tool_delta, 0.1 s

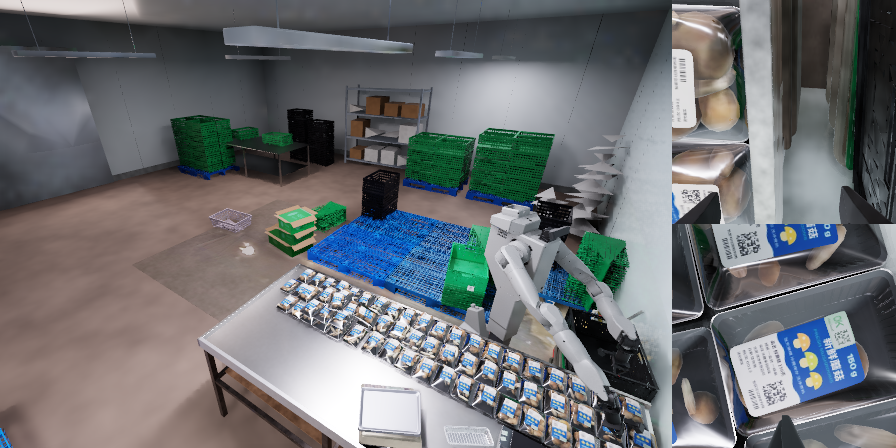R 1334 1575 884, 34 88 -32, -74 5 -67, 0. L 1608 1580 1246, -5 100 -8, 55 10 83, 53. Base. Camera 1727, 0 45 89, 100 0 0

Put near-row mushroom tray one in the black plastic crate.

R500500500500500500500 L500500500500500500501 B509502500
